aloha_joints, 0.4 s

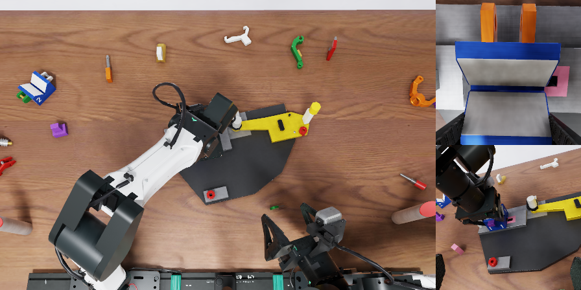R joints 95 20 23 -42 64 61, 138 -108 207, 86 41 -28, 28 -87 -40, 94. L joints -34 106 70 -45 -10 -48, 320 71 60, 24 7 -97, 24 -97 -1, 56. Camera 41 24 908, 32 0 -95, 0 -100 0
[-0.594, 1.846, 1.230, -0.792, -0.178, -0.831, 0.59, 1.660, 0.355, 0.406, -0.734, 1.110, 1.073, 0.99]

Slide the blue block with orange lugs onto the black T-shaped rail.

[-0.588, 1.846, 1.223, -0.789, -0.192, -0.831, 0.85, 1.660, 0.355, 0.406, -0.734, 1.110, 1.073, 1.00]
